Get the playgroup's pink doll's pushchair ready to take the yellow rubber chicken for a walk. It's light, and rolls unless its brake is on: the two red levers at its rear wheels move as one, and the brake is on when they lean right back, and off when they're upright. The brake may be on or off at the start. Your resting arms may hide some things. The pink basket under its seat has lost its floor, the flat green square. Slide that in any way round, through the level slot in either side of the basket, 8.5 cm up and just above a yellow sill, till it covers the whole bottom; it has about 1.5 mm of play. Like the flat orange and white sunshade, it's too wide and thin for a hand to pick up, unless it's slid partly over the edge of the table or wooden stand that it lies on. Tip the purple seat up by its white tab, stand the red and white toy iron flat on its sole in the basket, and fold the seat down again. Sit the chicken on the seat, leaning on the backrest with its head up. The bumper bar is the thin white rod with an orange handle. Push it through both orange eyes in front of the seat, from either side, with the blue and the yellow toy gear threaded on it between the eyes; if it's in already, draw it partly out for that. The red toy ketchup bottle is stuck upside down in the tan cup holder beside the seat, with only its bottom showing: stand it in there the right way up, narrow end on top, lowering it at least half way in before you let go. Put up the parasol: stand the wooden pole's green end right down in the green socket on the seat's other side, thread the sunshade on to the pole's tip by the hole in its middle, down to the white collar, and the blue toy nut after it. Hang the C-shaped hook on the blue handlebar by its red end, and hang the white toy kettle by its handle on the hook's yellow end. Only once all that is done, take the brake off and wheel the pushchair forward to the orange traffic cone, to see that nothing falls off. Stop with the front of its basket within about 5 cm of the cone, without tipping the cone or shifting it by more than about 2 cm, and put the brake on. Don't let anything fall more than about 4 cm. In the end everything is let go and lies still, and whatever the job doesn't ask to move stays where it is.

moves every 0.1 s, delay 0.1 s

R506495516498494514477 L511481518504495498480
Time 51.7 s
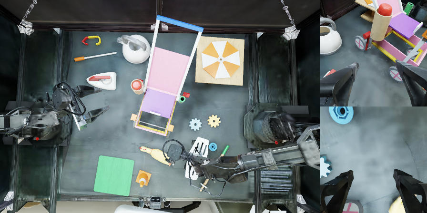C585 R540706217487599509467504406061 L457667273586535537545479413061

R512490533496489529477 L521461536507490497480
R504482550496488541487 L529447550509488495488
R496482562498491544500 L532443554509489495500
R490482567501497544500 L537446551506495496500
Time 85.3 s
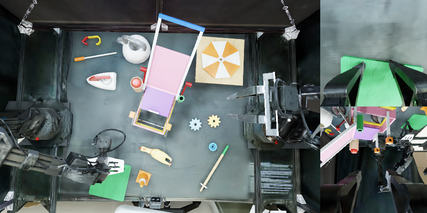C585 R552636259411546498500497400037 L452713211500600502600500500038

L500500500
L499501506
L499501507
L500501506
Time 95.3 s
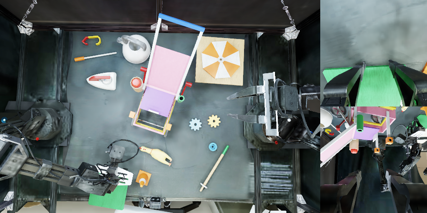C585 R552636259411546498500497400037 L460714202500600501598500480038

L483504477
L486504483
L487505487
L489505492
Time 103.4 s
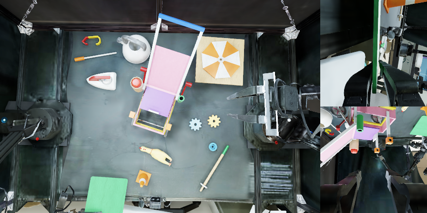C585 R552636259411546498500497400037 L444707163589541520540409508004

L508487508
L506492507
L505496507
L505497506
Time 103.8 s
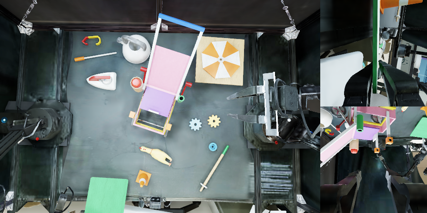C585 R552636259411546498500497400037 L445703164589541520540409508004

L505497506
L505498506
L504498505
L504497505
L504498505
L504498506
L504498506
L504497505
L504497505
L504497505
L504498505
L504497505
L504499505
L503498505
L503498504
L503498504
L503499504
L503499504
L503499504
L503499504
L502499504
L501499502
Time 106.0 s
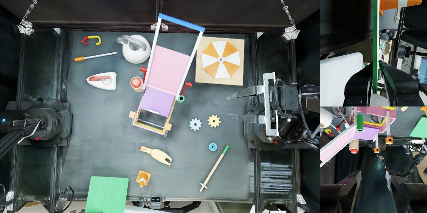C585 R552636259411546498500497400037 L446703165589541521540409508004

hold
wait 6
R500512490511492494493 L503484507502502497497
R500525480523483488493 L506467512503503493497
R498526472531475486495 L513456525506506484497
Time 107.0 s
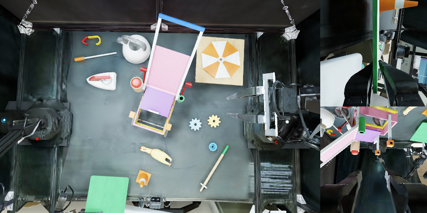C585 R553638259413550498504504400033 L447699166590539521539408506004

R497523474534473487500 L517454536509510477497
R497518479535474489500 L521454540509516471497
R496512481536475491500 L523454540509520469497
R495508484537475491500 L525465529505526474497
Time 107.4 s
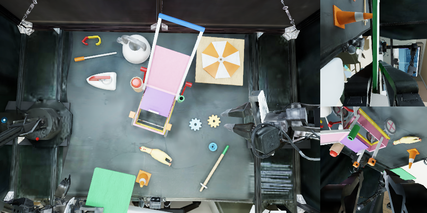C585 R553646252424565495538539416030 L453683179599511510512401495004

R495505485537476491500 L526476519502530480497
R495504489538478491500 L530491515501529489497
R495504491538478491500 L534502515501526496497
R497505494538479491500 L536502524502522500497
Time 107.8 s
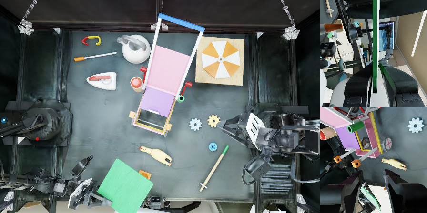C585 R551649248433574505565562456030 L466675188597489478488401495004

R498507496539479490500 L537497531503519500497
R498505497539479490500 L537486528501519501497
R499505496539479490500 L537479521498520502497
R499505496538478490500 L538484519499519507497
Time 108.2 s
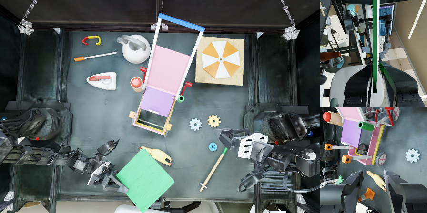C585 R550650246439576522579562505030 L480672198590490457488401499004

R500505495538477490500 L541489520501517510497
R499505495538478489500 L534497520503511510497
R499505494538478489500 L526501518504506508497
R498506493538478489500 L514500508503504504497
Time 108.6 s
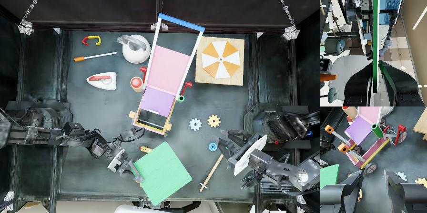C585 R548650244440571538577538551030 L492669207582499443500400502004

R498505492537478489500 L509498502
R497505491538478488500 L504498498
R496504490538478488500 L502500496499501501497
R495504489539479489500 L502501497
